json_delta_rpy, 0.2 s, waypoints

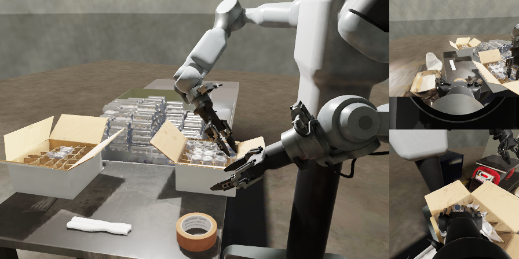R 274 -15 109, -56 43 -70, 59 81 2, 39. L 300 328 206, 79 -23 -56, -29 -96 -1, 89. Camera 283 920 553, 12 -92 -36, -99 -12 0

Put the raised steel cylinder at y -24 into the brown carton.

{"right": {"position": {"x": 2.9, "y": -12.2, "z": 41.3}, "rotation": {"roll": -1.4, "pitch": -2.1, "yaw": 0.6}, "grip": 0.42}}
